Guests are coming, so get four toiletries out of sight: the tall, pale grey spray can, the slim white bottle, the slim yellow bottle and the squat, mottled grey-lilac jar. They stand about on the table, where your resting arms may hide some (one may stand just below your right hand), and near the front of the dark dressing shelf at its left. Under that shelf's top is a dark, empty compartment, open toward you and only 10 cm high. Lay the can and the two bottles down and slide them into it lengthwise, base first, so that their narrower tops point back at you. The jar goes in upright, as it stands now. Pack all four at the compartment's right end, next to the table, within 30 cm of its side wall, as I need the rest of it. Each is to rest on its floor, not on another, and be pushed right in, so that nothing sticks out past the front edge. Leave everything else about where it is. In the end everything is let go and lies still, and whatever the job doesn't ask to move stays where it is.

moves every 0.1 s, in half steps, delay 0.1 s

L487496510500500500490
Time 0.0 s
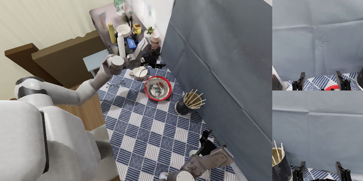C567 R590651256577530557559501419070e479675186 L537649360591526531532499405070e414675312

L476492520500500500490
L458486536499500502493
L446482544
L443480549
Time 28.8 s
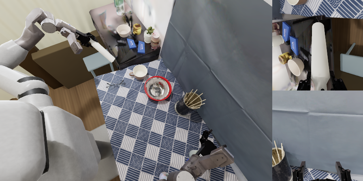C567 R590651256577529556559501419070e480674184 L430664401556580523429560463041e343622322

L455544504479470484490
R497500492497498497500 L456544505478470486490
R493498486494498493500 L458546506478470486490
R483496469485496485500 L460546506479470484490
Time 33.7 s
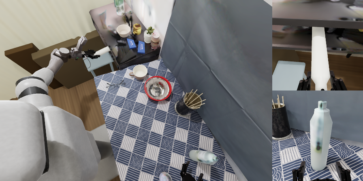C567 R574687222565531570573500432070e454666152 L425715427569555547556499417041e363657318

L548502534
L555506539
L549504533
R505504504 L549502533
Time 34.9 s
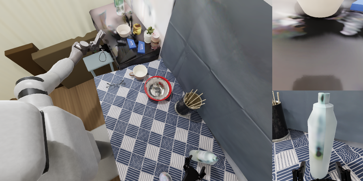C567 R582693230564532570573501432070e463669157 L451719444569554547556499417041e385658336

R520506520 L517500516
R517504516 L514500513
R510502507 L508498508
R508500506 L504500506
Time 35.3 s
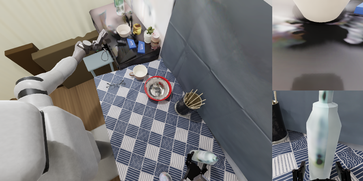C567 R585694234564531570573501432070e466671160 L454720446570554547556499417041e389657339

R509504509 L503500508
R510502511 L506500507
R511502509 L508500508
R511502509 L508502508
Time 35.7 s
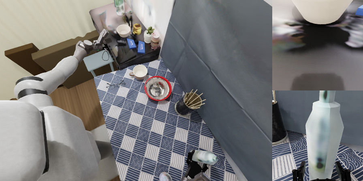C567 R587694235564532570573501432070e468671161 L455720447569554547556500417041e391657340

R507502505 L504500506
L501498503
hold
hold
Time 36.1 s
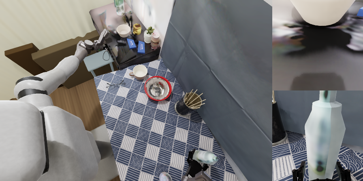C567 R587695236565531570573500432070e469671162 L456720448569554547556500417041e392657341

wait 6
R500500500503500499460 L498500499500500500514
R500500500503500499460 L498500499500500500510
R500502500500500500460 L500498500500500500508
R501500498499500502460
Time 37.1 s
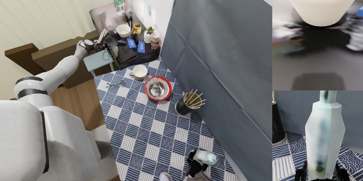C567 R588695236565530570573500432058e469671162 L456720448570554547556500417050e392657341

R501500498499500502460
R500500500500500500460
R500492500 L491496496
R500482500 L484492491
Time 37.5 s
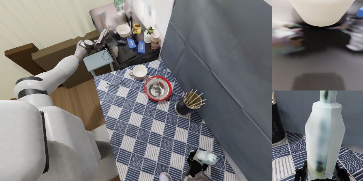C567 R588694236565531570573501432058e469671161 L456719448569554547556500417050e389657339

R493462506495498496490 L467482477
R491442511493496490490 L452472466
R495454511498498490490 L465484476
R489466515493496486490 L463486475
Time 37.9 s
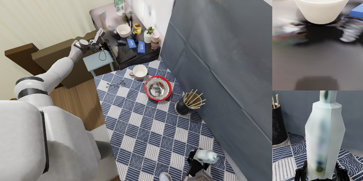C567 R586688237565532569574495433058e468670160 L448714443570554547556500417050e380658334

R477468523486494483490 L454478466
R477464527489492484490 L458480471
R472470534488492482490 L463478466500502500500
R464472541483490475490 L462470457499504497500
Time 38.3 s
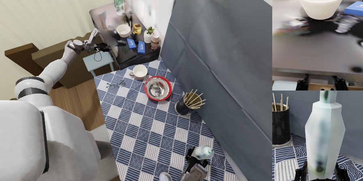C567 R582684241566532568575482436058e467670158 L441710437570554547555500417050e372657328

R467474540489490480490 L467478466
R469474541489492480490 L478476462498504499500
R464470547485492474490 L483464449497508497500
R464470547491490481490 L485470459498506495500
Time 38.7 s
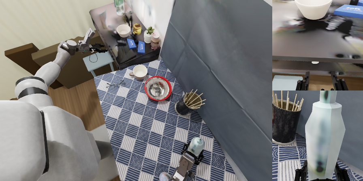C567 R575680250566529569574463444058e466669156 L436703429573553543552498415050e365656322

R465472546493490482490 L494472458498506495500
R466470548489492475490 L502464446496510494500
R461468553490490478490 L504462447496512494500
R461468555493490477490 L506464448496510494500
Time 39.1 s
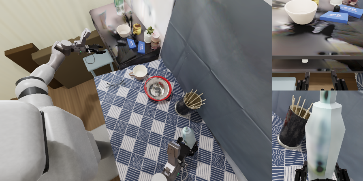C567 R568677258566526571572449452058e467669156 L436696419578551537546494411050e360655316

R462462557493492475490 L512464444497510492500
R459464558494490478490 L513464445497512492500
R461462559495490476490 L514466449498512495500
R460462561496492474490 L515466450498510495500
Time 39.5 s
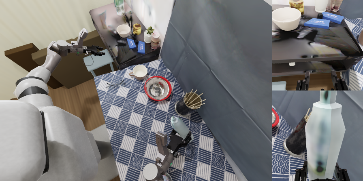C567 R561673269566520573564435460058e468669157 L439688408583547529538490408050e357654311

R458462565495492476490 L516466448498510495500
R473470543499494487490 L508478466499506497500
R473468541500494485490 L512478468500508496500
R468464552497492477490 L519472456500510496500
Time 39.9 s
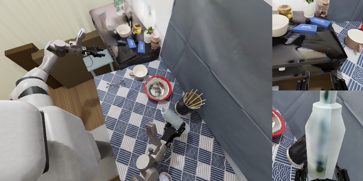C567 R555669278565514575557425465058e471670160 L442683400586545523532488406050e355653307

R458464565495490476490 L522466451500510496500
R475474542498494484490 L513478466499506497500
R473472541500494485490 L515480467499506497500
R468468552496494479490 L523474458500510496500
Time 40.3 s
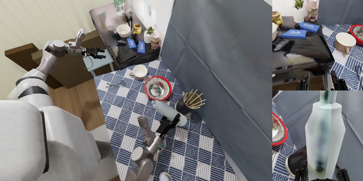C567 R547664289562508578547416472058e474672165 L447676391589542517524487404050e353652305

R458464565495492476490 L528468451502512495500
R473472543498494484490 L516480468502506496500
R473472541500494485490 L517480466501506498500
R469468550496492479490 L525474458501508498500
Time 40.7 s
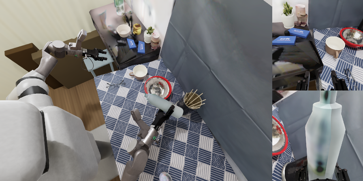C567 R542661297560504580538411476058e477672169 L451672384591540513519487403050e353652303

R459462563495490476490 L533466451502512496500
R476470540498494484490 L520480469502506496500
R473472541498494484490 L523480468502506496500
R469470550495494476490 L530474456502510496500
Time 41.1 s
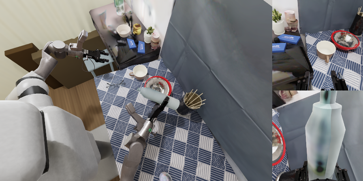C567 R536658306556500583527405482058e481673175 L456667376592538508513488402050e352652302

R461464559497492477490 L537470451502512496500
R465464559496492474490 L537472451502510496500
R464464561495490472490 L538470449501512494500
R470466552495492476490 L533472455499510493500
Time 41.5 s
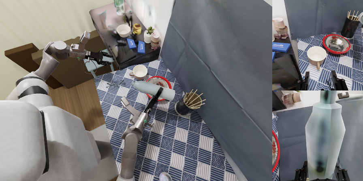C567 R529653318551495586510401488058e485673182 L463660366594535500504489401050e353653301

R470464554496492474490 L532474457496510494500
R467462560496492470490 L535472454495512491500
R473470547497492477490 L529478465497510492500
R475468548496492474490 L528480466493508490500
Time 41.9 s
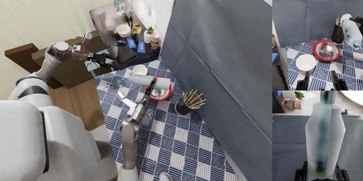C567 R523648329544490589491401493058e491671191 L470654357595529492496486401050e354654302

R476468550493494471490 L529478465491510490500
R477468542497494477490 L524482471492508492500
R483472534498494479490 L517486477492506492500
R486476531498494479490 L516488479491506491500
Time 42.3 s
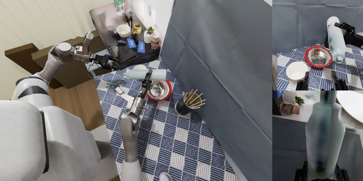C567 R519645337539487591475403497058e495668197 L474651352596523485489481402050e356656303

R485476528497494481490 L514490482490506493500
R487476525498496486490 L512494488492506494500
R489480519499498488490 L509494489495504496500
R493482512501498492490 L505496493
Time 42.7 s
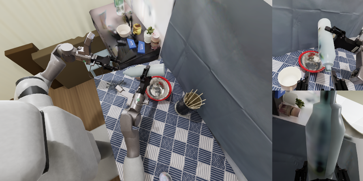C567 R517643341536487592467405499058e498666200 L476649350596519481486477404050e357657304

R493486510501498494490 L505498493497502497500
R493484512501498492490 L505498493495502496500
R490482513501496492490 L505496493495502496500
R492482514500496491490e519486511 L507496494495502496500
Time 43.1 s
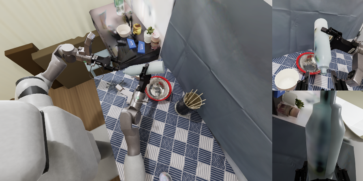C567 R516643343535486593464407500058e499665202 L477648348596516479484476404050e358657304

R493482512501498492490e519484511 L505498493
R497484507502500495490 L503500497
R497490501
R497488501
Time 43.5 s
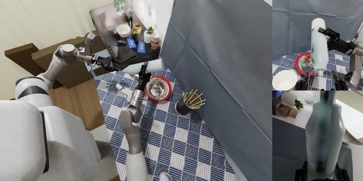C567 R516642345534486593460408500058e501664203 L477648348597515479483475405050e358658304

R497488501
R497488501
R498490499
R498492499
R498496499
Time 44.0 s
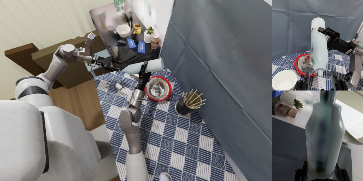C567 R516641345533485593460408500058e501663204 L478648348597515478483474405050e359658304

hold
hold
hold
L508500497498500499520
L515500496498500499520
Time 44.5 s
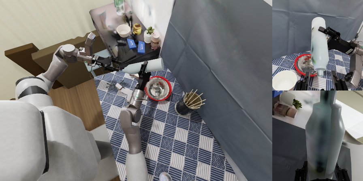C567 R516640345533485593460408499058e501663204 L478648348597515479483474405057e359659304

L534502491500502500513
L549502489
L535502489
L528502491
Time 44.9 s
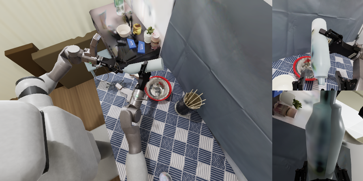C567 R516640345533485593460408499058e501663204 L485648346597514478482474405069e362660307

L529504493
L528504491
L523504493
L519504495
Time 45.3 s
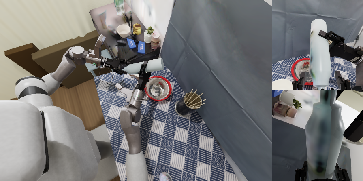C567 R516640345533485593460408499058e501663204 L491649345597514478482474405069e365662309

L512502497
L511502496
L512504497
L515504496
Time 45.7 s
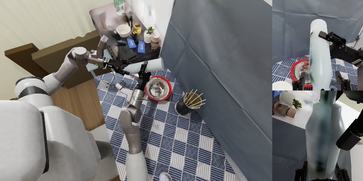C567 R516640345533485593460408499058e501663204 L493649344597514478482474405069e367663310

L514504498
L508502497
hold
hold
